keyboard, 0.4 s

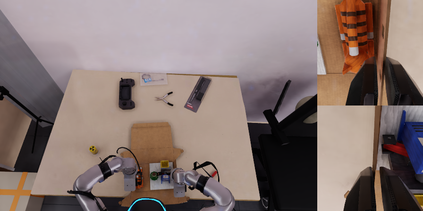R 106 1025 178, 1 97 24, -100 2 -6, 9. L -118 1020 170, -2 100 -8, -100 -3 -6, 10. Camera 1098, 1 87 48, 100 -2 0

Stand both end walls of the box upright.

R> x1 L> a1 x1
